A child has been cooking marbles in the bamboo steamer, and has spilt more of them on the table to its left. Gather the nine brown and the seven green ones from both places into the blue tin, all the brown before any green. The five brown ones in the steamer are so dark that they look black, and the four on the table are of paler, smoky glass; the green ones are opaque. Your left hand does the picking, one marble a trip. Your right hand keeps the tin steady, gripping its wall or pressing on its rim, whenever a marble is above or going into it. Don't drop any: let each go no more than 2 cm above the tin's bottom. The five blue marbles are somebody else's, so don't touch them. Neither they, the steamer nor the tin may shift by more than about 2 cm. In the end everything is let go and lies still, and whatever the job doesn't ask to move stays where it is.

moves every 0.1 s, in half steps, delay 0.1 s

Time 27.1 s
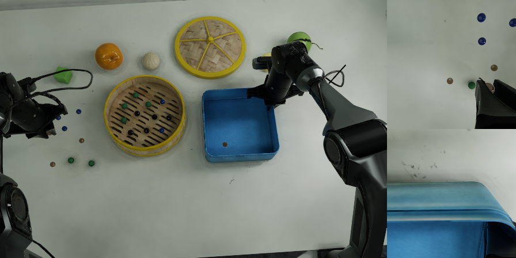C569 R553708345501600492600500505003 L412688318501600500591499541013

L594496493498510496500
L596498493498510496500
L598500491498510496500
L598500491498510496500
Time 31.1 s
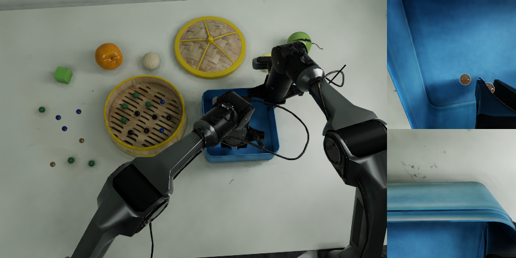C569 R553708345501600492600500505003 L527707316511599498599489492014

L520524494498502498500
L518522494
L517518492498502498514
L515512493498502498509
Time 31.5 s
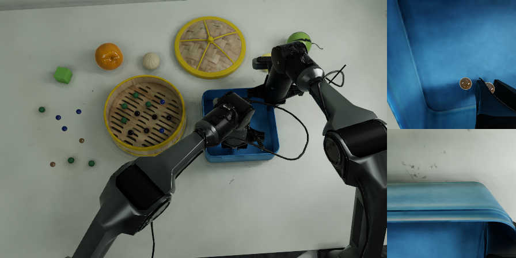C569 R553708345501600492600500505003 L527709316510599498599490492014

L515510493
L515510491
L513512491
L511510491
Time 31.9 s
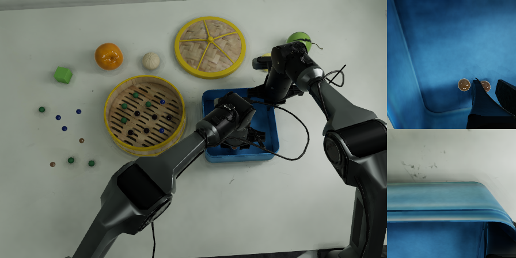C569 R553708345501600492600500505003 L528709316510599497599489492023

L508506495
L506502499
hold
hold
